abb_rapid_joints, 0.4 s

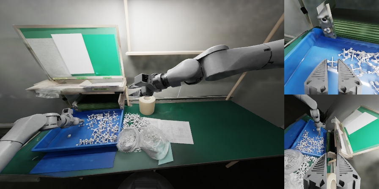R joints 75 -60 -117 -145 58 -30 -1, 487 98 401, 50 71 -50, 71 0 71, 40. L joints 60 53 -19 -93 -69 56 20, 543 602 50, 60 22 -77, 34 -94 0, 45. Base. Camera 52 25 653, 85 0 -53, -1 -100 -1
T_ROB_R: MoveAbsJ [74.7,-59.6,-116.9,-145.2,57.8,-29.8,-1.3], vmax, fine, tool0;
T_ROB_R: g_MoveTo 40.3;
T_ROB_L: MoveAbsJ [59.8,53.0,-19.3,-93.3,-69.1,56.3,20.0], vmax, fine, tool0;
T_ROB_L: g_MoveTo 44.5;
Set_base [0.0,0.0,0.0];

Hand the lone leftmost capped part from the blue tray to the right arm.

T_ROB_R: g_MoveTo 41.1;
T_ROB_L: MoveAbsJ [59.8,53.0,-19.4,-93.3,-69.1,56.3,20.0], vmax, fine, tool0;
T_ROB_L: g_MoveTo 38.3;
